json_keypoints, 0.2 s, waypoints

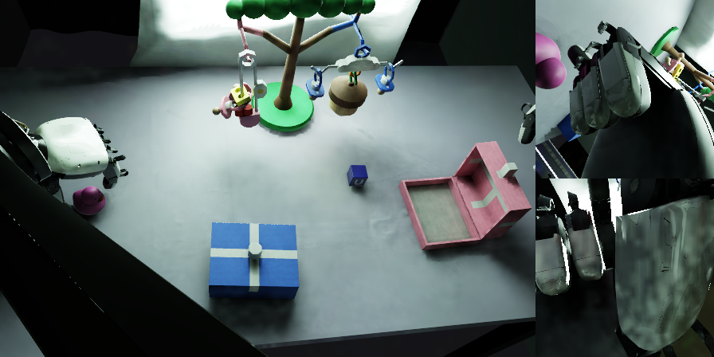R 382 -302 183, -4 56 -83, -100 -7 0, 34, tips 14 101 78, 14 41 83, 21 74 13, 39 72 5, 56 71 -7. L 415 401 26, -27 -20 -94, 59 -81 1, 60, tips 23 -113 81, 26 -27 84, 20 -73 15, 36 -72 4, 53 -71 -8. Camera -5 209 702, 54 -14 -83, -9 -99 11
{"right": {"points": [386.8, -368.2, 283.1, 409.1, -299.7, 183.4, 355.3, -303.5, 183.3], "thumb": [13.7, 101.2, 78.5], "index": [14.2, 40.8, 83.2], "middle": [21.3, 74.4, 13.0], "ring": [39.5, 72.0, 4.7], "little": [56.0, 71.1, -7.5]}, "left": {"points": [447.2, 425.6, 138.7, 438.5, 368.8, 26.0, 391.2, 433.8, 25.6], "thumb": [22.6, -113.1, 81.1], "index": [25.6, -26.9, 83.5], "middle": [19.9, -73.1, 15.2], "ring": [36.0, -72.4, 3.9], "little": [52.6, -71.0, -7.5]}}

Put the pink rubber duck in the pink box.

{"right": {"points": [386.8, -368.5, 283.1, 407.9, -299.8, 183.5, 356.5, -303.6, 183.4], "thumb": [13.6, 101.2, 78.5], "index": [14.3, 41.2, 83.1], "ring": [39.5, 72.0, 4.8]}, "left": {"points": [445.4, 425.5, 131.1, 424.4, 384.0, 18.6, 400.1, 417.4, 18.4], "thumb": [24.9, -101.1, 79.4], "index": [27.0, -37.3, 81.5]}}
